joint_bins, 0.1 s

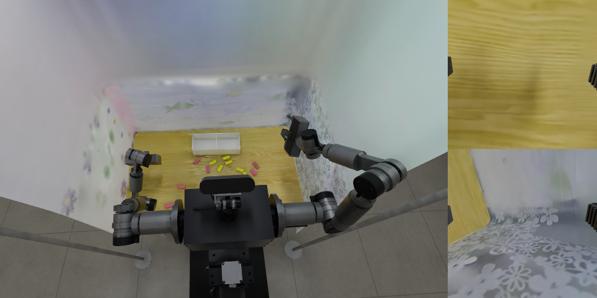R joints 78 90 -64 -121 84 22 29, 429 -309 388, 79 3 -61, 60 -19 77, 92. L joints -108 -84 106 -133 -10 133 -22, 391 398 126, 28 -2 -96, -1 -100 2, 92. Camera -182 24 1338, 47 -3 -88, -6 -100 0

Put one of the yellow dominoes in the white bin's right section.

108 134 146 148 138 142 146 255 128 128 128 128 128 128 128 255
